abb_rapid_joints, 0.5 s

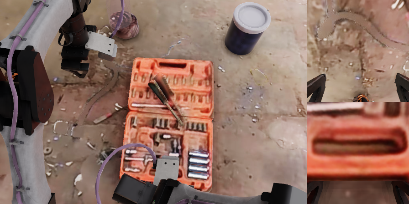R joints 74 94 43 -32 19 71, 124 -10 14, 34 1 -94, 4 -100 0, 89. L joints 0 127 115 -79 -1 86, 427 253 117, -1 2 -100, -100 -8 1, 89. Camera -17 -6 792, 45 7 -89, 14 -99 0
T_ROB_R: MoveAbsJ [74.2,94.2,42.7,-32.3,18.8,71.0], vmax, fine, tool0;
T_ROB_R: g_MoveTo 89.1;
T_ROB_L: MoveAbsJ [0.2,126.9,115.2,-79.2,-1.0,85.6], vmax, fine, tool0;
T_ROB_L: g_MoveTo 88.7;

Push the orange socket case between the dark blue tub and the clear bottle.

T_ROB_R: MoveAbsJ [65.3,99.5,48.6,-29.2,23.5,65.6], vmax, fine, tool0;
T_ROB_R: g_MoveTo 89.3;
T_ROB_L: g_MoveTo 89.3;
